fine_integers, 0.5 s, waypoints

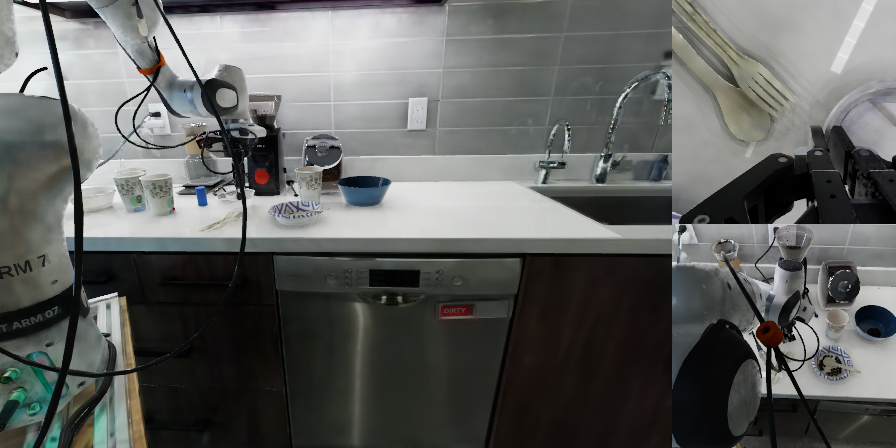R 394 -426 52, 1 2 -100, 97 -24 0, 11. Camera -554 -136 301, 78 -52 -34, -56 -83 -2
39362,-42622,5249,-24620,-19283,-324,1089

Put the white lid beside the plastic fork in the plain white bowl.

49094,-28924,17639,-26156,-17426,-34,0
